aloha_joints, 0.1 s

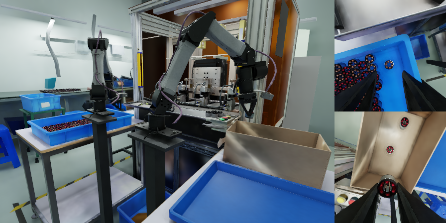R joints -28 116 87 -53 6 37, 356 -441 208, 7 -17 -98, -91 -42 0, 34. L joints 51 101 43 -21 22 62, 233 421 133, 40 -9 -91, -22 -98 1, 48. Camera -444 -705 376, 71 67 -21, 69 -73 0
[0.893, 1.760, 0.749, -0.371, 0.380, 1.076, 0.54, -0.490, 2.021, 1.516, -0.923, 0.113, 0.642, 0.38]

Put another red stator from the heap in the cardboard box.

[0.893, 1.760, 0.749, -0.371, 0.380, 1.076, 0.54, -0.515, 2.143, 1.481, -0.779, 0.102, 0.668, 0.00]
